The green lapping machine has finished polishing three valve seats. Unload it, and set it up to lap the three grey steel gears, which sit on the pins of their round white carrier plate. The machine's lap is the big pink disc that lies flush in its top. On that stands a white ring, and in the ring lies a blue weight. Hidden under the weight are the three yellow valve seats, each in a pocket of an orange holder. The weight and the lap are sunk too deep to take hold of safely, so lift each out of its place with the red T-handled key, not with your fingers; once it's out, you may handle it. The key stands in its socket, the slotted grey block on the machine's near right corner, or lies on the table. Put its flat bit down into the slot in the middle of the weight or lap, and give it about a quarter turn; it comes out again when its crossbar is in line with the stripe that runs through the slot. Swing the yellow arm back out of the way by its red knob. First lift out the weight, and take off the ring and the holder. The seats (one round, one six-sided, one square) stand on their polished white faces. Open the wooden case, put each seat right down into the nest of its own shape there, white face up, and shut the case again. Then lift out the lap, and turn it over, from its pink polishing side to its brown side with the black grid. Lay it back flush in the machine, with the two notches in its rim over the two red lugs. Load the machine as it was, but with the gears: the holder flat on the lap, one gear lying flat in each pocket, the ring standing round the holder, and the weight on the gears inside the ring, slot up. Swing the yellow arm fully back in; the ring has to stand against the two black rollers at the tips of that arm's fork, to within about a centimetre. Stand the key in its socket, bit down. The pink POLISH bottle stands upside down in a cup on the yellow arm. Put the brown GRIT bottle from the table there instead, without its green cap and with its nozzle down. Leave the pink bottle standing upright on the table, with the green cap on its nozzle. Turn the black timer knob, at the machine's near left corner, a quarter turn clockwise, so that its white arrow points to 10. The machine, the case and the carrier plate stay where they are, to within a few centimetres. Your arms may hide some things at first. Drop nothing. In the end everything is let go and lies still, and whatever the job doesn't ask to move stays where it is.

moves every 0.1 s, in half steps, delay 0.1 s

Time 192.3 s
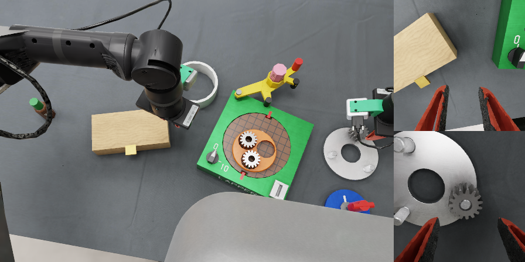C572 R606680308500600500513500599056 L487655303501600499590499456027

R498506500
hold
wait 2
R497520496
R495536495
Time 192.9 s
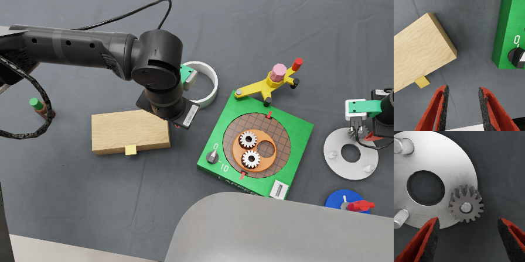C572 R606682309500600501513499599056 L487655303501600499590499456027

R495548493
R495552493498498500500
R497540496
R497528496
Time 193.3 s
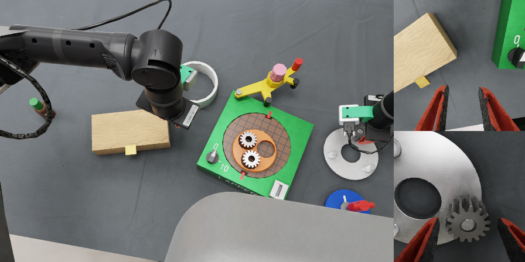C572 R606690308500600500513500599056 L487655303501600499590499456027

R498512500500500500471
R498504500500500500471
R500502500500500500483
R500502500500500500487
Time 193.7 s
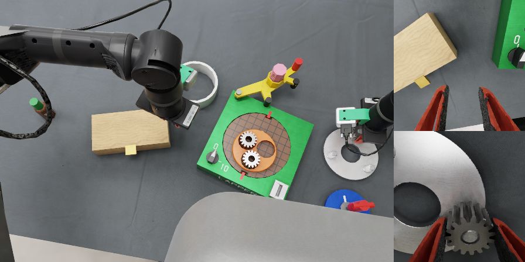C572 R605691308500600500513500599042 L487655303501600499590499456027

R500502500500500500487
R500502498500500500487
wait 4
R502490500 L502508514500484500500
R504482499 L504518526500468500500
R504466501 L508536557500438500500
R500456502 L514552579500416500500
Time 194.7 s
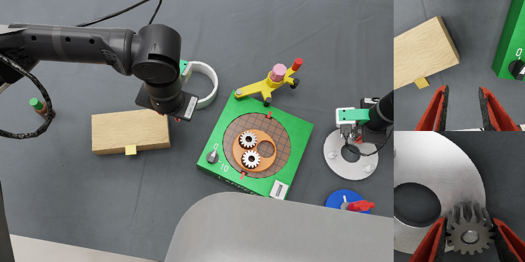C572 R605691308500600500512500599042 L487657309500600500598500480027

R497444505 L516568595500408500500
R495440505 L515574599498408500500
R457436499502492500490 L511576587498414500500
R424432495502486500490 L506576572500420500500
